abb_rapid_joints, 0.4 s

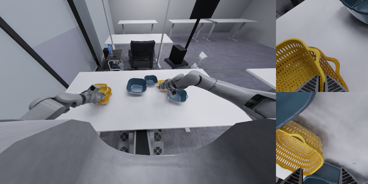R joints -41 -59 -50 -119 -107 52 37, 439 -198 97, 65 9 -76, -43 86 -27, 59. L joints 112 50 -21 -136 -23 48 -13, 313 333 118, 68 -14 -72, -49 -81 -31, 6. Base. Head 0 50. Camera -113 25 672, 64 0 -77, 0 -100 -1
T_ROB_R: MoveAbsJ [-41.0,-59.3,-49.7,-118.9,-107.4,51.6,36.9], vmax, fine, tool0;
T_ROB_R: g_MoveTo 58.5;
T_ROB_L: MoveAbsJ [111.6,50.5,-20.7,-135.8,-23.3,48.4,-12.8], vmax, fine, tool0;
T_ROB_L: g_MoveTo 6.4;
Set_base [0.0,0.0,0.0];
Set_head [0.0,50.5];

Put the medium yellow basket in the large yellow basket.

T_ROB_R: g_MoveTo 60.4;
T_ROB_L: MoveAbsJ [110.9,50.1,-16.0,-131.3,-21.2,43.7,-11.4], vmax, fine, tool0;
T_ROB_L: g_MoveTo 0.0;
